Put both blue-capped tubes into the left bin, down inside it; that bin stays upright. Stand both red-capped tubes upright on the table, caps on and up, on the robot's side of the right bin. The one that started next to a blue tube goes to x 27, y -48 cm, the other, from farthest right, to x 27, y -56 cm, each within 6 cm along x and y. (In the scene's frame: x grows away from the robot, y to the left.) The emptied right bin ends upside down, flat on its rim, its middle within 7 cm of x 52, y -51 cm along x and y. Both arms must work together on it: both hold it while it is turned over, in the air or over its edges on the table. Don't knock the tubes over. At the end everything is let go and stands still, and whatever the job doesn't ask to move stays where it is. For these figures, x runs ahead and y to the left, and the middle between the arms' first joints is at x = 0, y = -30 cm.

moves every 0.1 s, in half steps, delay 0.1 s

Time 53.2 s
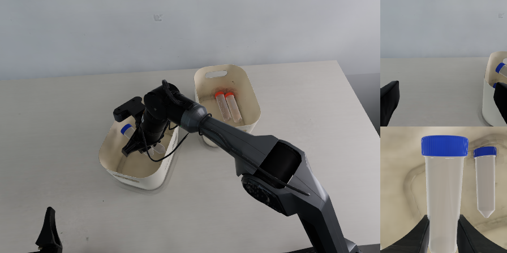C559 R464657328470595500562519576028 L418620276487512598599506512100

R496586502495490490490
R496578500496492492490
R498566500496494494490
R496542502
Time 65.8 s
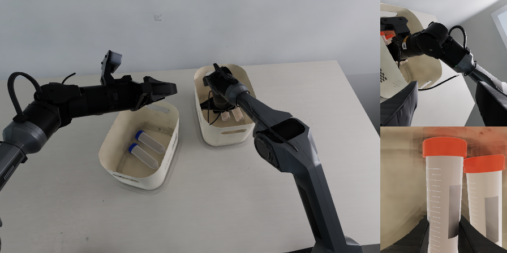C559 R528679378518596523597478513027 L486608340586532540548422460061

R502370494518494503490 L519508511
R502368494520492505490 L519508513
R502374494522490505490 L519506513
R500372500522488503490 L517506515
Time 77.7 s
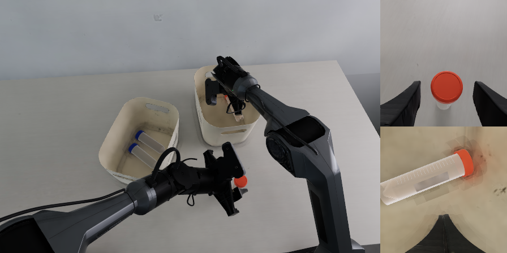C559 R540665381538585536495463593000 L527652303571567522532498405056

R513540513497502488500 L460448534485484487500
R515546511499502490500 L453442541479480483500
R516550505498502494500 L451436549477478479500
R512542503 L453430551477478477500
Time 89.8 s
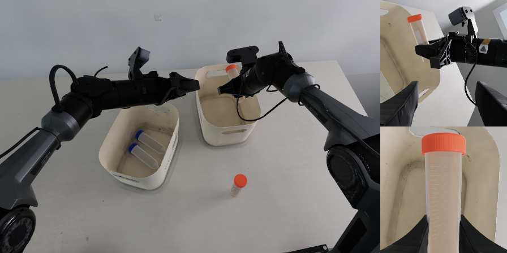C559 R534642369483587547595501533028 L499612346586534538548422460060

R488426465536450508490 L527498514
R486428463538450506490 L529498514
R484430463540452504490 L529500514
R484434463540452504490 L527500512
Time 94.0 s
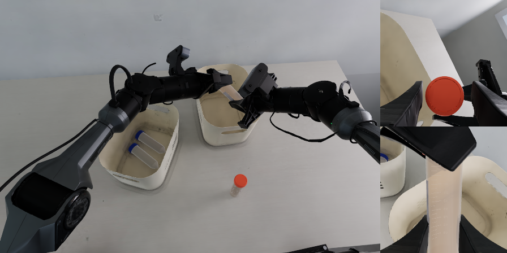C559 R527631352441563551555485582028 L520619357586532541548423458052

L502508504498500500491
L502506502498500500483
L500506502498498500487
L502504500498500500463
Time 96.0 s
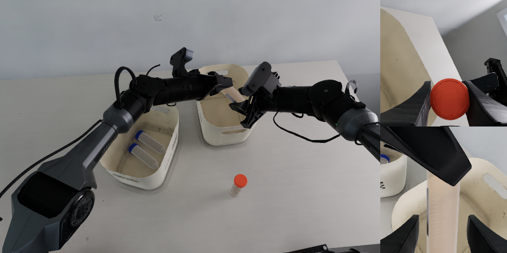C559 R530626350441562551554484582049 L521620356585532541549423459034

R549462457 L494498506
R538476472494508502500 L493498490496502506490
R527488488488516503500 L490500473489504511490
R524498501482526507500 L491504445483506519490
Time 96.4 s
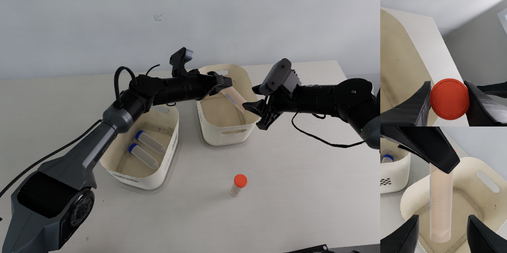C559 R535621345442563552557486581049 L520621356585534541551424460034

R527496510475536509500 L493504423478508525490
R529492514475540511500 L501506410478510529490
R527490514475542513500 L510508402478510531490
R523492513477544513500 L516510403480510531490
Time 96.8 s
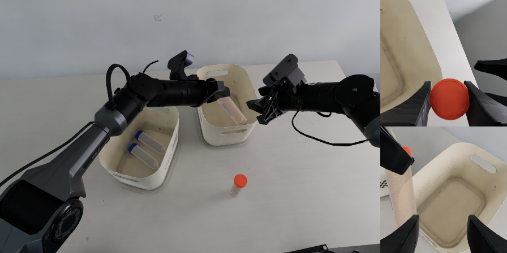C559 R539621346449568552572501570049 L519621344580550533559427466034

R523494513477544513500 L518512405482508531490
R523496515477544513500 L520512407486504531490
R523498515479544513500 L522512409488502531490
R519502515479544513496 L527510413492500532490
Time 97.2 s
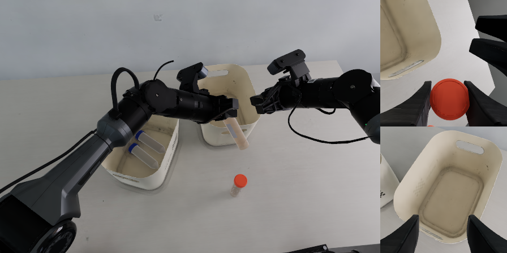C559 R542621347456573553585515550049 L522622330572565526570435469034

R519508513477544513500 L531510418496500532490
R517510515477546513500 L535512422502498530490
R515512513477546513500 L539508426506496528490
R513516511477544511500 L546508437514494527490
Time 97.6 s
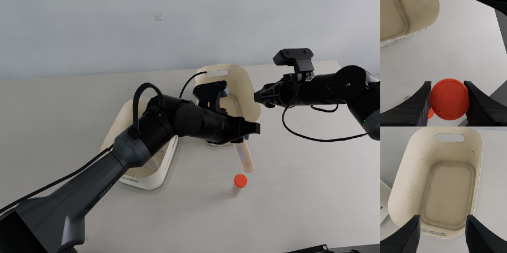C559 R544622348465577553593526525046 L528625317560576525579448469034

R511518509477544511500 L550510443518494527490
R508520506477544511500 L557514455525494524490
R508522504477544513500 L560524466529494522490
R506522502479544511500 L561540478533494522490
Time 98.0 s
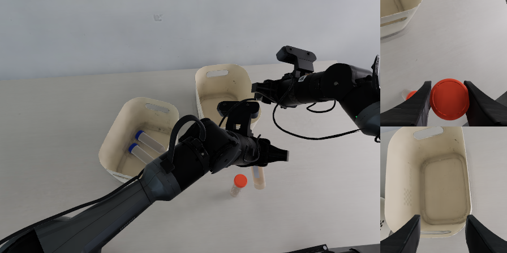C559 R545624349472582550594533498046 L537627308549580535586463465034

R504522502479544511500 L565546488535496520490
R502524500479544511495 L564548502539498516490
R500524500479544511495 L562550510539500514490
R496524498479544509500 L557554517539502514490
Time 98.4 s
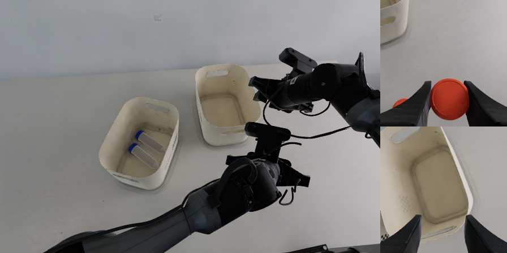C559 R545628348479586546588537471042 L546636306539577550589481459034

R494524498479546509500 L553556519539504514490
R494524496481546509500 L545560521535506514490
R492524494481546509500 L539560520531506512490
R489524491482546507500 L527560516524504507490
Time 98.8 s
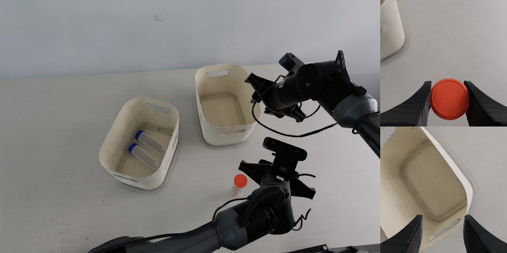C559 R543631347485590541576537446042 L553648309534571562589497454034

R489522491484544505500 L519554511516504503490
R492518494488532503500 L514536505510502499490
R494516494490528503495 L510534501506502498490
R494514494492524502495 L508534500
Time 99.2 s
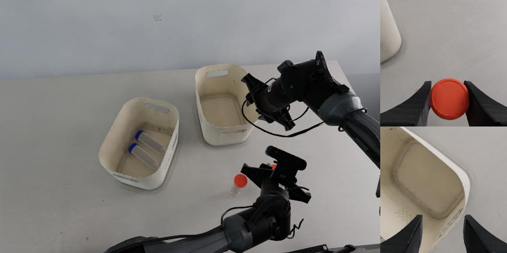C559 R541634345490593536562534429040 L554656310534568565588501453034

R494512496492524502500 L506534498
R494512496494520502500 L504532498
R496510498496514500500 L504524496
R496510498496514500500 L504512498
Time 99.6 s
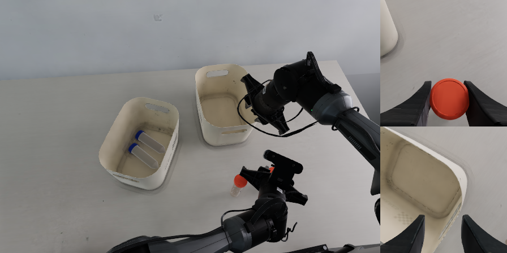C559 R539635344493594533553532421038 L554660310535567566588500453034

R494512496494518500500 L504510498
R492512494492522502500 L502510496
R492512492492522502500 L502510498
R494510494494516500500 L502510498
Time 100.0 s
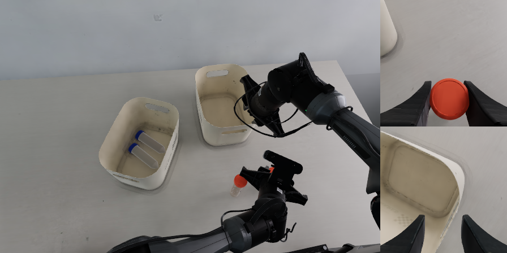C559 R538636342495595531543530415038 L555660310535567566588500453034

R498508498496510498500 L502510498502500502514
R502506502 L502510498502500502506
R504504502 L500510498500500502522
R504504502 L500502500500500500515
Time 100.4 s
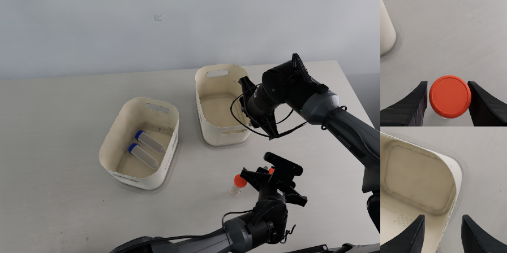C559 R537636342496596529540528413038 L555662310534567566588502453047

R504504502 L500492500500500500509
R504504502 L502490500
L502492502
L502492502
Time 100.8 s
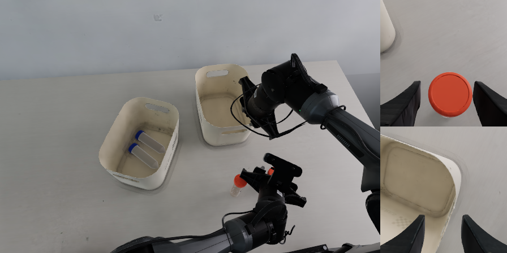C559 R537637342497596529540528413038 L555663310534567566588502453056

L500492500
L500494500
L500496502
L500494502
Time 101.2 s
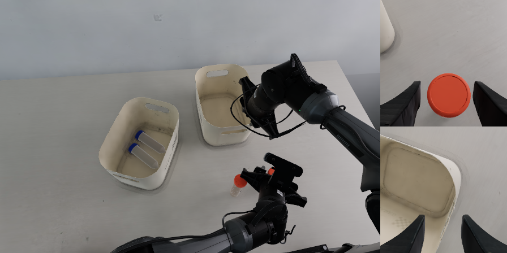C559 R537637342497596529540528413038 L555662310535567566588501452056

L500496500
hold
hold
L494484492
L489468481
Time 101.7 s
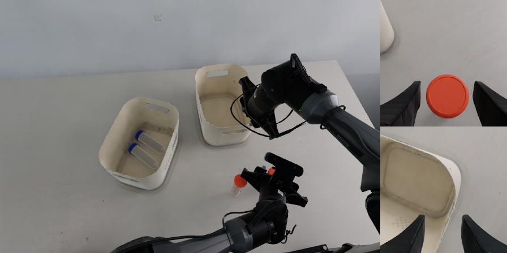C559 R537637342497596529540528413038 L555661310535567566588501452056

L478448473498500500500
L468436468494502500500
L471452476494502500500
L462458494486504499500
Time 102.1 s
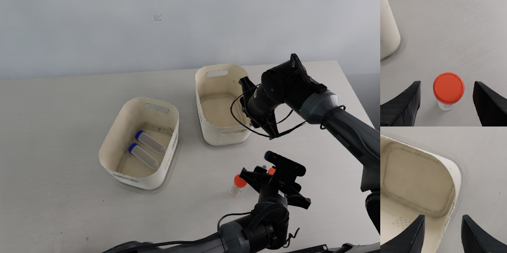C559 R537637342497596529540528413038 L552651306536567565588499452056

L449464511480504499500
L439462522474506498500
L432458534474506494500
R502512500496500498500 L432460536477508491500
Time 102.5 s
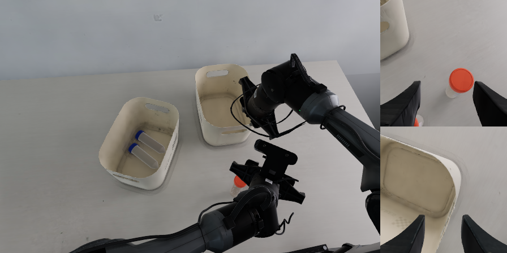C559 R537637342497596529540528413038 L543643308538574555587492451056

R504522500492502496500 L432464536477508489500
R508536502486504493500 L438468534479508487500
R510540503482504493500 L446472529483508487500
R510538501482504493500 L457478523487506487500
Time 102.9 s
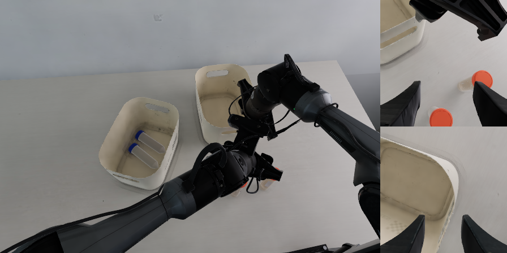C559 R538642343500597524540522411038 L532636313544578544584481450056

R508522500488502495500 L473488514492504492500
R506518500490502495493 L479492513494502492500
R504514502490502495493 L479492513494502494500
R504516500490502495500 L477492515494500492500
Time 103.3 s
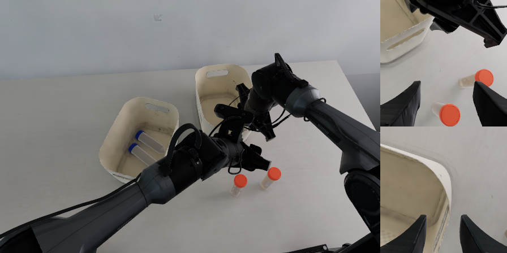C559 R538646343503598517540515409032 L529634315548578539582475449056

R506516500492502496500 L479492515494500494500
R506514500492502498500 L479494515496500494500
R506510500494502498500 L481496513496500496500
R506510500494502498500 L481496511496500496500
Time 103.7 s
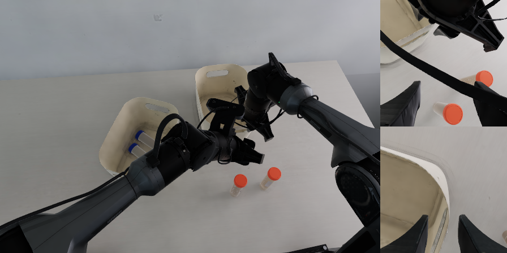C559 R539649343505599513540510409032 L526632317551577538581471449056

R504510500494502498500 L483496511496500496500
R504506500494502498481 L485500509
R504502500496500498481 L490504505
R504500500498500500478 L494506504
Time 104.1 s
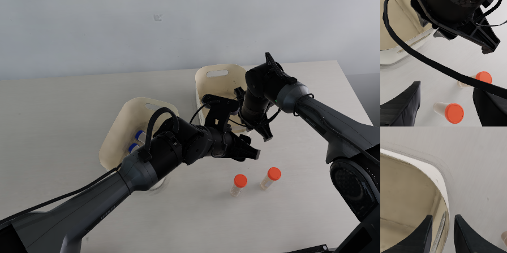C559 R539650343507599511539507408014 L524631318553577536580468449056

R504500500500500500487 L494506504
L494506504
L494506504
L496504504
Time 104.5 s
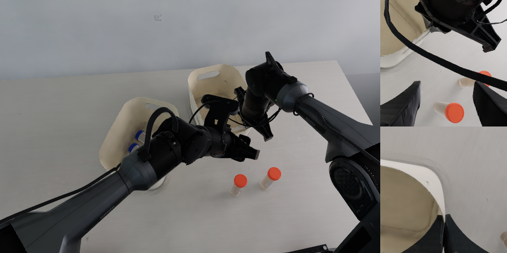C559 R539650343507599511539507408004 L524631318553577536580468450056

L498502504
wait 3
R506486498502494500498 L493500512502496502500
R514472497504488502498 L487502523502494504500
R530472494502472500498 L475500543504490508500
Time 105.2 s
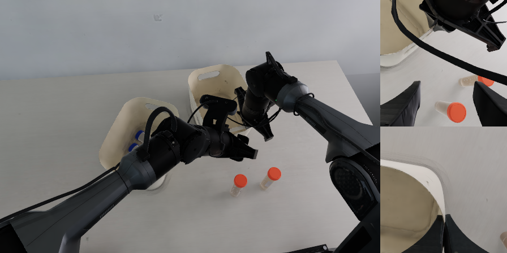C559 R540650343507599510541507409004 L523631318552577536581469450056

R540472494500460500498 L467498556505488512500
R540478498500450502498 L460502564505486514495
R538484498502448504498 L458502564505486516495
R534486502502446504498 L458504564503486518494
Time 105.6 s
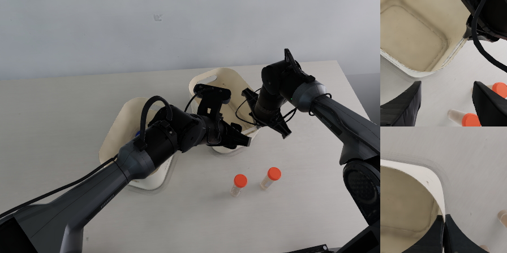C559 R549648341506599509561503421004 L518630328546578543585475454052

R532486506504446504498 L458504564503486518500
R527486516506446506498 L458508562503486518495
R525486518506446506498 L456510561503484516500
R521486521508446506498 L456518561501482514494
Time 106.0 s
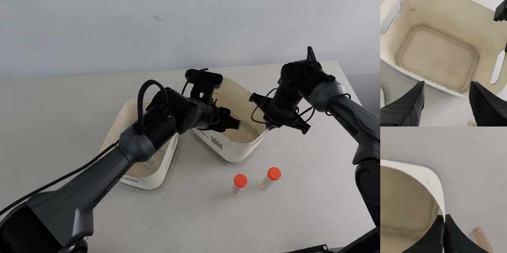C559 R556648341502600507581503442003 L511629338536580547590483460046

R519486525508446506498 L456524561501480514500
R514486529508448506498 L463532556499482512495
R510486531508454506498 L467534546499484510500
R504488530506462504498 L474532536498486506500
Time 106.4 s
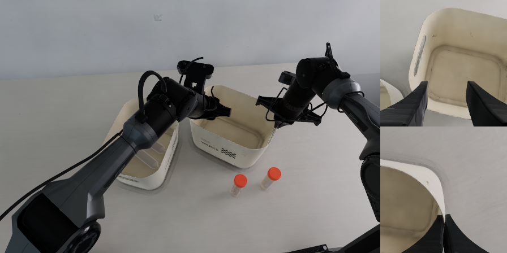C559 R561648343497600507594505467003 L506633347527582551594489467040

R499488522506476504498 L482524525498490504500
R495494518504484504498 L487520519500490502500
R495500516504486506498 L489520517500492502500
R493502516504486506498 L489520517500492502500
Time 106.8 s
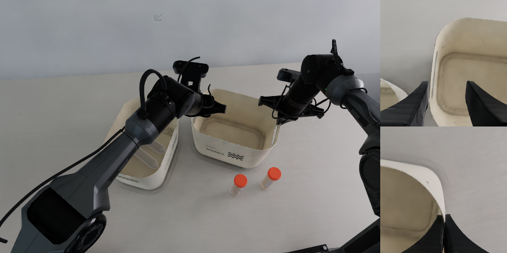C559 R562648345496600507597505478003 L503635350525582551595489472040

R493502516504488506498 L491522519500492502500
R493502518506488504498 L491520519500492502500
R493502520506488504498 L491516519502494502500
R495504518506488504498 L493514520502494502500
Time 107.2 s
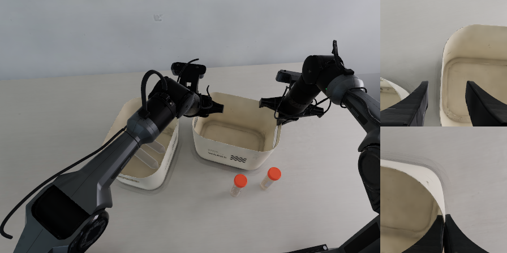C559 R563650346495600507599506485003 L502639351522583551596490474040

R493504516504492504498 L495510516
R491502511502496504498 L497508512
R489500509 L497504510
R490500507 L498504508
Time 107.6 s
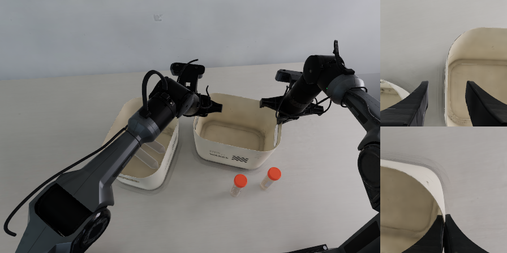C559 R563650347494600508599507487003 L501640352522583551596490475040

R490500507 L498504508
R492500508 L500504508
R492500506 L500504506
R492500504 L500502504
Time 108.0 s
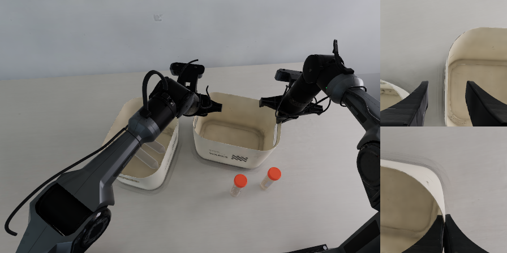C559 R563650348493599508599508488003 L501640353521583552597491476040

R494500502
R496500500
hold
hold
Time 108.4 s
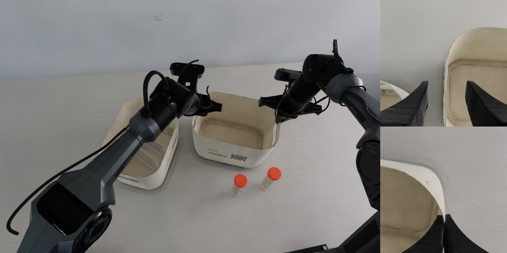C559 R562650348493599508599508487003 L501640353521583552597491476040

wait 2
L504510506
L505518514
L509532521500504500495
L507536524500504500495
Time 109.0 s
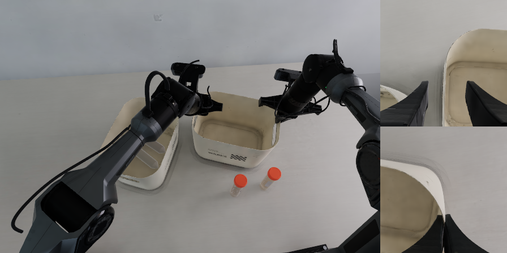C559 R562650348493599508599508488003 L502642355521583552597491476038

L507536522
L505522514
L505516510498502498495
L507512510498502498495
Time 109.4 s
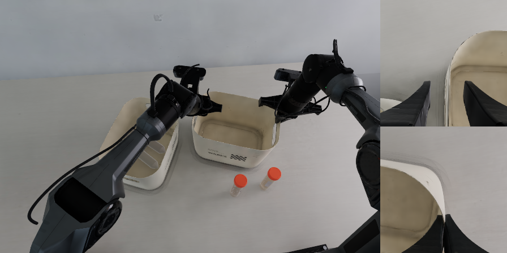C559 R562650348493599508599508488003 L502647358521583553597491476034

L508514508498502498495
L506518506498502500495
L504520504
L504518506
